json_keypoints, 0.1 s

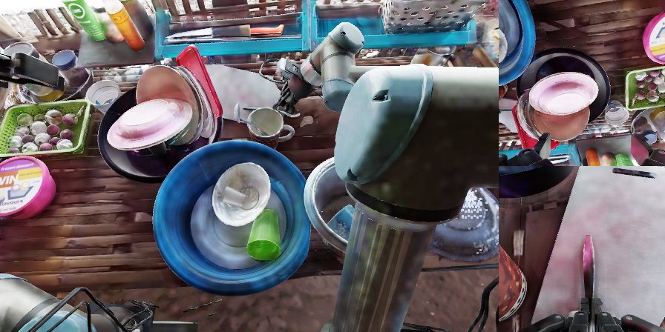R 656 -37 27, 3 47 -88, 100 -7 0, 7. L 377 359 415, 46 0 -89, 2 100 1, 88. Camera 66 -17 768, 46 6 -89, 8 -100 -3
{"right": {"points": [652.3, -93.4, 132.8, 642.3, -36.4, 26.8, 669.4, -38.3, 26.7]}, "left": {"points": [321.8, 359.7, 521.2, 378.4, 413.1, 415.2, 376.4, 305.5, 414.6]}}

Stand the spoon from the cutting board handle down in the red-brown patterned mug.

{"right": {"points": [651.9, -94.1, 144.0, 645.6, -37.4, 38.0, 665.6, -38.8, 37.9]}}
